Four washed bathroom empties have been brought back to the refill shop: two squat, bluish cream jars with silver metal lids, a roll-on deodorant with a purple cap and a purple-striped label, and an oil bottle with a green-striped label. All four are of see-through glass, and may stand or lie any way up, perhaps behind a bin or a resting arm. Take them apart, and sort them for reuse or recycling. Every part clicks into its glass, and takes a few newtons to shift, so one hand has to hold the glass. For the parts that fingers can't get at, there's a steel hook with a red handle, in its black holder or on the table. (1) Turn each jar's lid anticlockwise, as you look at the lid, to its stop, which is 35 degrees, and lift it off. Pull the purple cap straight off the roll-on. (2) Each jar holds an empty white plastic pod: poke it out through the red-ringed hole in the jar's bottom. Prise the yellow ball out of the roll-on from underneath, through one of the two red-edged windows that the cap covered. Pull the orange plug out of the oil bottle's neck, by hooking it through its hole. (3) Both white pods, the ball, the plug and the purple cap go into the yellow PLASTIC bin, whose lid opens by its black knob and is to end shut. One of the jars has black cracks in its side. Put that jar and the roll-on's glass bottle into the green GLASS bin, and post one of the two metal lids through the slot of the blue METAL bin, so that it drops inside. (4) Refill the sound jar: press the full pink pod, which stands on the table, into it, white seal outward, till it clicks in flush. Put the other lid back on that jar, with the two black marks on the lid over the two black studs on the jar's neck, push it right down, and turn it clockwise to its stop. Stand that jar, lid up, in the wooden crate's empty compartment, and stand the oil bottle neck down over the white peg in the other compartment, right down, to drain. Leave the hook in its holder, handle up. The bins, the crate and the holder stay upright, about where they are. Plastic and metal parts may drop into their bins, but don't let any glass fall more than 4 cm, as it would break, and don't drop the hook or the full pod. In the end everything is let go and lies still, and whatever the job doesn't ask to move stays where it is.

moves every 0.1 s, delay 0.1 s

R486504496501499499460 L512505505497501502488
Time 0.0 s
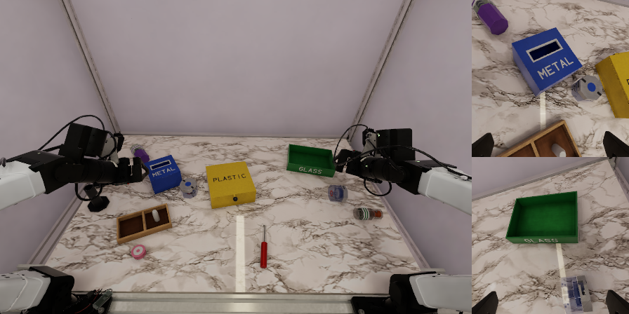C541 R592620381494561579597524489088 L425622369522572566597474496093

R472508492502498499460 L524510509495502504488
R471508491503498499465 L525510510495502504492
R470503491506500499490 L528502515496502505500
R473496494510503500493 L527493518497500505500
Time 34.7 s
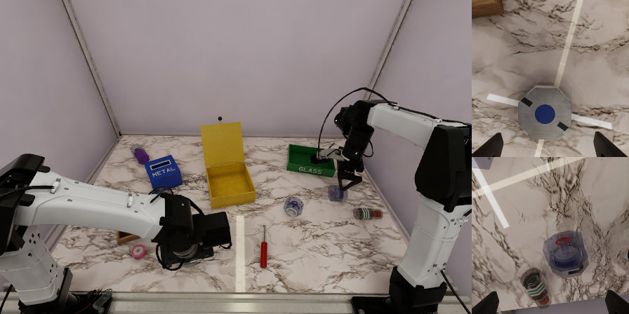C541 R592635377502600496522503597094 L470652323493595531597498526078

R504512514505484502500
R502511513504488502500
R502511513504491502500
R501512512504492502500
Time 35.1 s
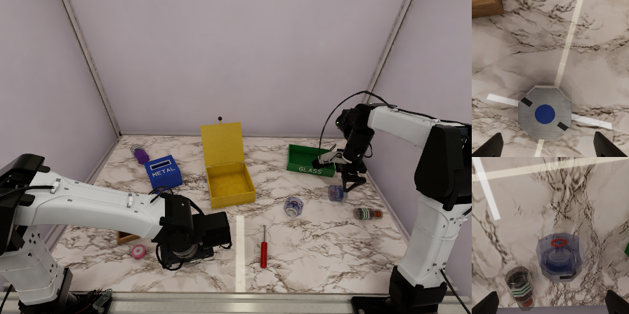C541 R593637378502600497510503599094 L470652323493595531597498526078

R502514511504492502500
R501513510504492502500
R501510511504495502500
R500507511504497502500
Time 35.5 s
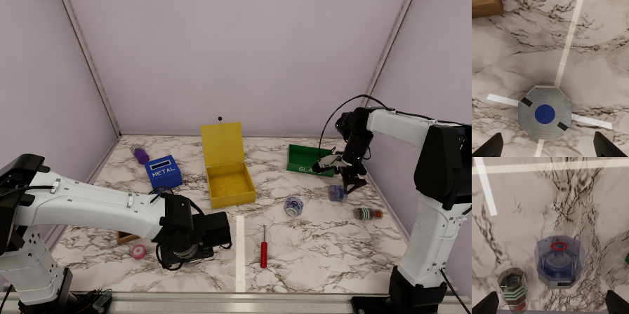C541 R593640378502600496503503600094 L470652323493595531597498526078

R500505511504499502500
R500504510504500502500
R500504509503500502500
R500504509503500502500
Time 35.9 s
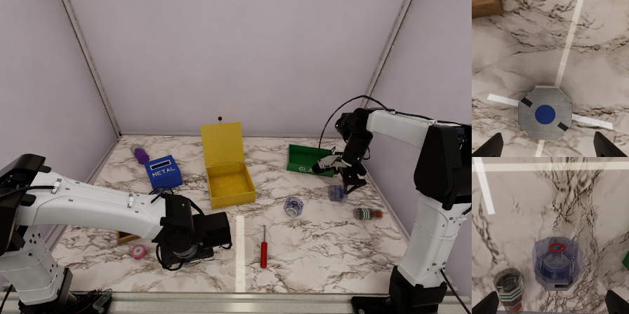C541 R593641379502600498501502600094 L470652323493595531597499526078

R500504508503500502500
R500503506
R498501503
R498500501
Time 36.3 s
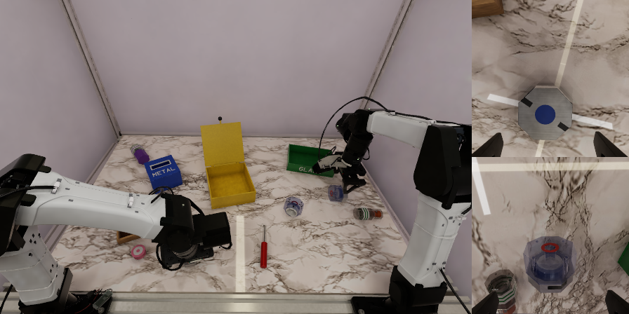C541 R594642381501600500501500600094 L470652323493595531597499526078

R498499500
R498499499
R498499499
hold
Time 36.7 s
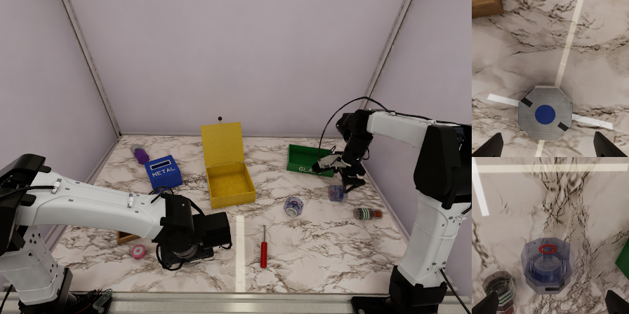C541 R593642381500600501501499600094 L470652323493595531597499526078

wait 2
R499507501501500500500
R497516504503499500500
R497524504503499500500
R497526506503499500500
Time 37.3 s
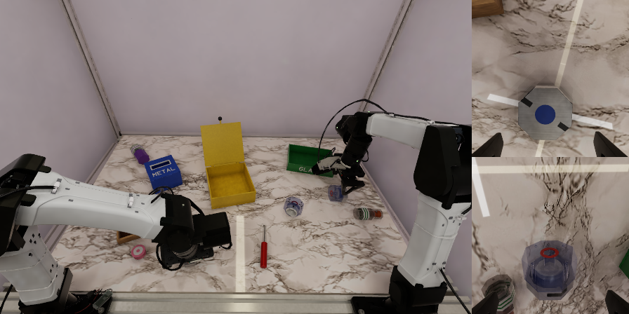C541 R593646380500600500501500600094 L470652323493595531597499526078

R498526508504499500500
R498527508503499500500
R498529503501499500500
R498528500499499499500
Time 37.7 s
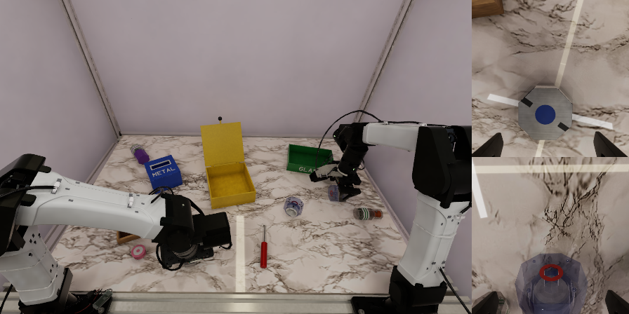C541 R593655380500600500501500600094 L470652323493595531597499526078

R498520500
R498511502
R499504504
R500501504
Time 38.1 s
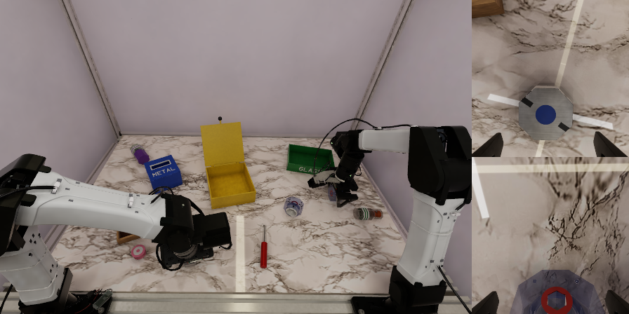C541 R593658380500600499501501600094 L470652323493595531597499526078

R499501502
R499501502
R499501501501500500460
R500501501501500500460
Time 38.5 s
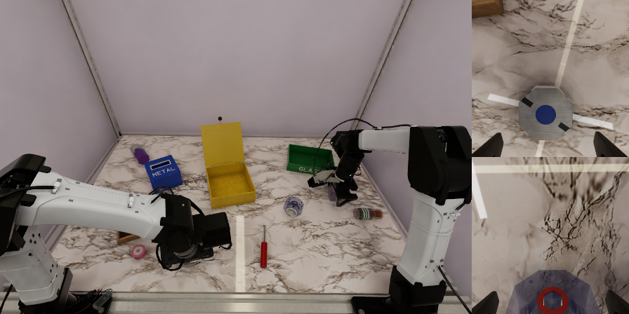C541 R593658380500600500501500600080 L470652323493595531597499526078

R500501500500500499460
R500501500500500499460
R500500500500500500460
R500501500500500500460
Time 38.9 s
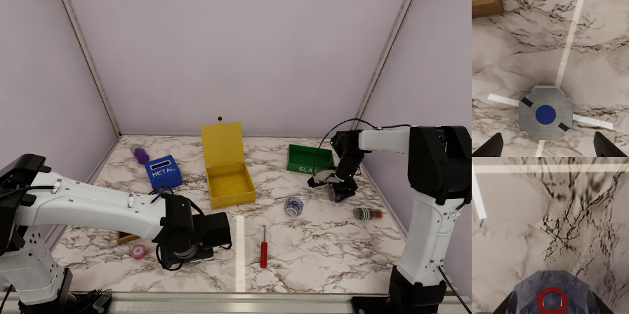C541 R593658380500600500501500600061 L470652323493595531597499526078

R500498496499500499490
R500495492497500499490
R501487492497500499490
R500478493
R500470497499500499490
R500461502502500500490
R496453507502504501490
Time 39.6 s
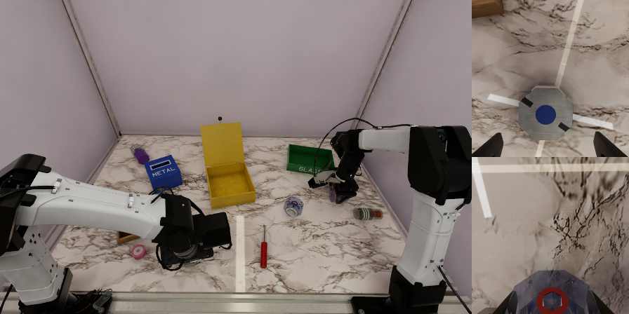C541 R593657378500600496501504600061 L470652323493595531597499526078

R493448507501509503490
R485446502497516505490
R477450495493521507490
R468459489489525509490
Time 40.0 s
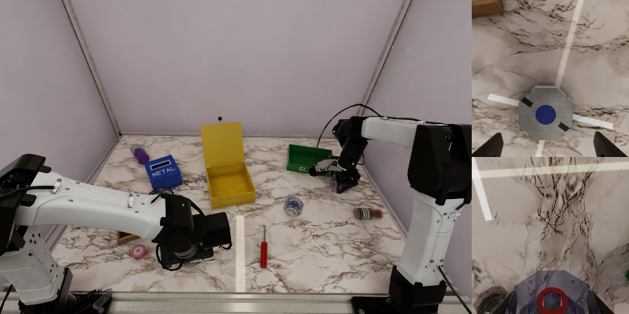C541 R590643383497600497512503599061 L470652323493595531597499526078

R463468485486526510490
R459475484485528511490 L505487498505498497500
R457476484485528511490 L511475497509496494500
R456476486486528511490 L522466502514494490500
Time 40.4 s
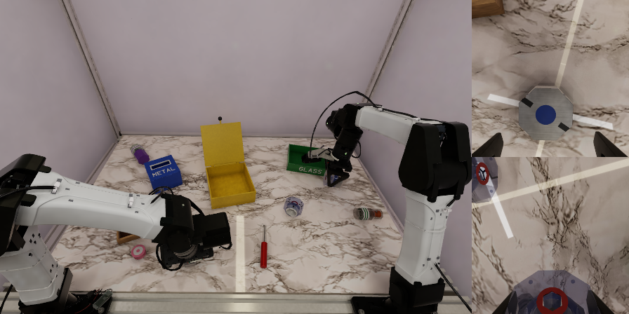C541 R581640381489599489530514594061 L470652323492594533597499526078

R456476488487528511490 L533457507518493486500
R465479490490523509490 L532459512516493485500
R466480491490523509490 L534462517517492485500
R464481492490523509490 L535467520518491486500
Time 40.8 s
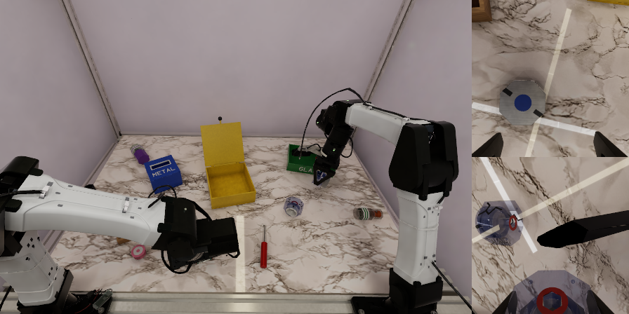C541 R570637379479596483546525585061 L478644323500590544595486528078

R467481494491520509490 L535470519517492487500
R462482494491520510490 L540472520517493486500
R460481494491521511490 L541473522518493485500
R464481495492520510490 L540473521517493485500
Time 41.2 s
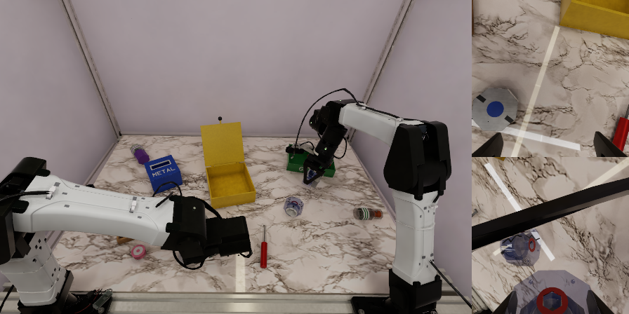C541 R561637377471593480559535573061 L488639329504582558591473531078

R460481497492520511490 L544472523518493484500
R458482499493521512490 L546471524519493483500
R460483501494520512490 L543472523518493484500
R457483501494521512490 L544472525519493483500
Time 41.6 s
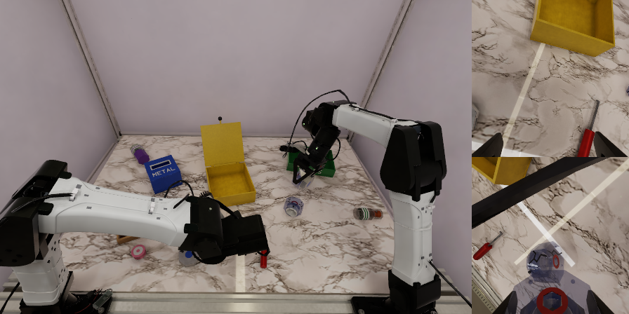C541 R552636376463591479567541562061 L497636334508573568587462530078

R455484499492521513490 L544470527519493483500
R459484498492520512490 L541471525518493483500
R455483497492520513490 L543470528519493482500
R453482498492521514490 L543470529520493482500
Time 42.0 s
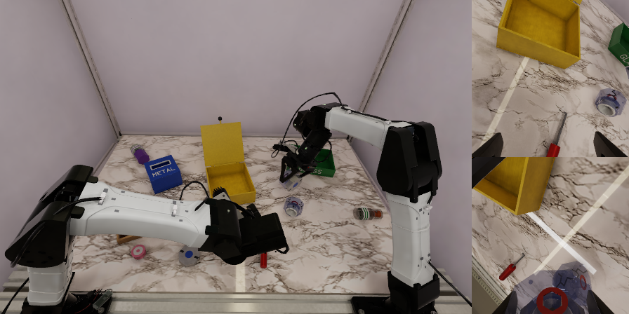C541 R541636375455587480574549545061 L509633340512561579581448527078

R456481499493519514490 L539471528518493483500
R458477499495517514490 L537472530518493483500
R462473501497515514490 L531473532517493485500
R466471502498514513490 L528473533517494485500
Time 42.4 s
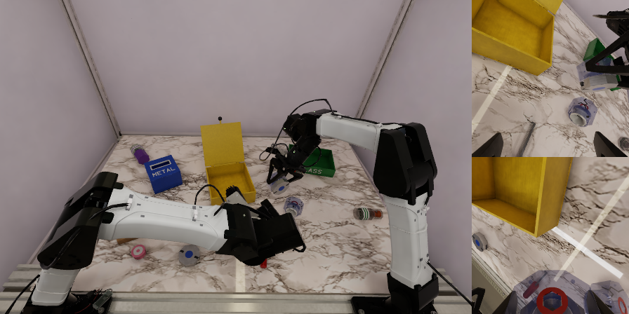C541 R532638374449584481577555532061 L518631344515550585575438523078

R469469501499512513490 L524474532515494486500
R476467502501508512490 L517475524512495489500
R482467502502505511490 L514475522510495490500
R487465502503503510490 L511477520509496490500
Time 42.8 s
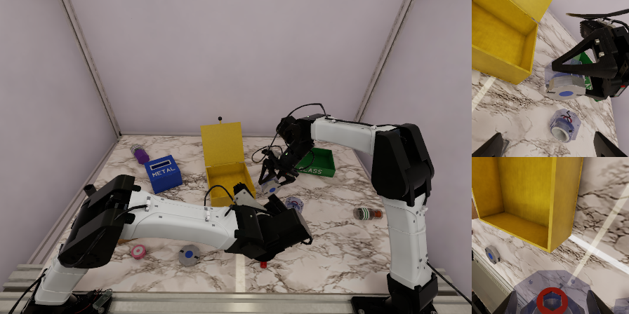C541 R527639374446582482579557523061 L523631350516541590571432519078

R489466501503502510490 L510479521509496491500
R490466501504502510490 L508482522508496491500
R490466501504501510490 L507484521508496492500
R491468501504501509490 L506486519507496493500
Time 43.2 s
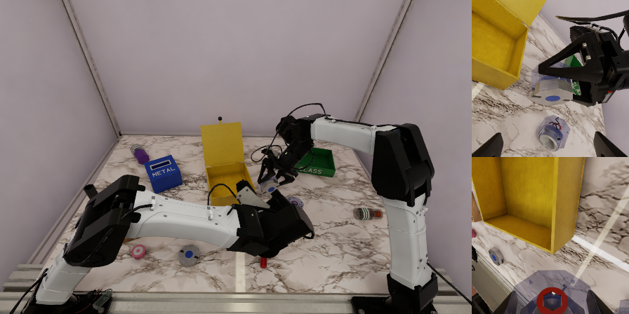C541 R526636374442580484577560522061 L526629354516535592567427516078

R493474500503500507490 L505486518507496493500
R495485501502500504490 L504487516506496494500
R497495502 L503487514505497494500
R499500503 L502487512504497495500
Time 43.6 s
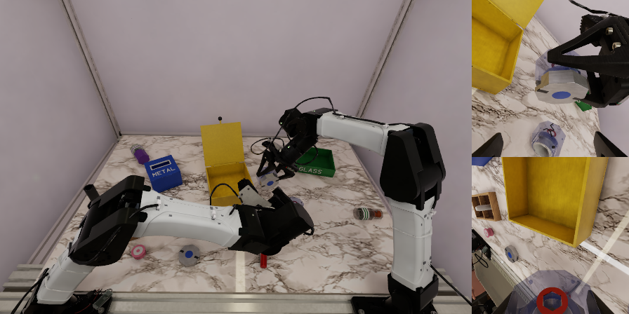C541 R525631374438577485574563523061 L527629356516533593566426515078

R499501503 L501486510504497495500
R499501503 L500487510503497496500
R499502503 L500488509503497496500
R500503502 L500488509503497496500
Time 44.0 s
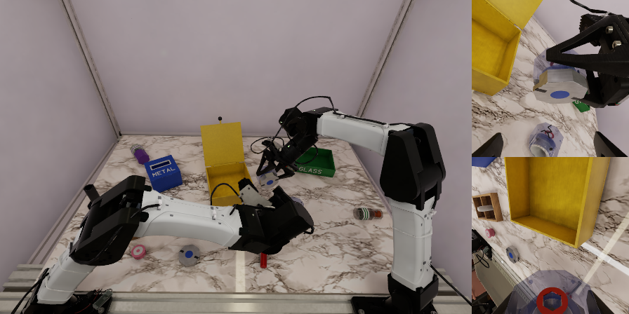C541 R524630374438577486574564523061 L527629356516532593565425514078

R500504501 L500489508503497496500
R501506500 L501490506502498497500
R501506500 L502492503
R501506500 L502495500
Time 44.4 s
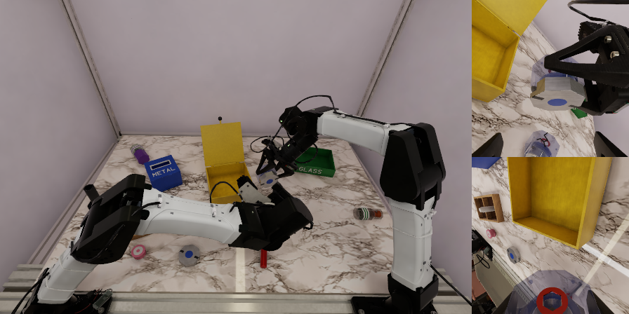C541 R524629375438577487573564524061 L527626358515529595562423514078

R501505500 L501498499
R501505500
R501505500
R501505500
R501505500
